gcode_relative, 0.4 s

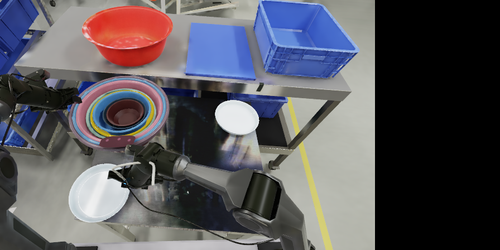R 214 159 64, 2 38 -92, -4 92 38, 23. L 467 393 173, 56 -19 -81, -19 92 -34, 47. Camera -14 8 701, 60 -4 -80, -1 -100 4

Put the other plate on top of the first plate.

T1 G91 G1 X0.6 Y-0.3 Z-0.3 A0.0 B-0.3 C-0.1 S23.4
T2 G91 G1 X0.0 Y0.0 Z0.0 A0.0 B0.0 C0.0 S47.4
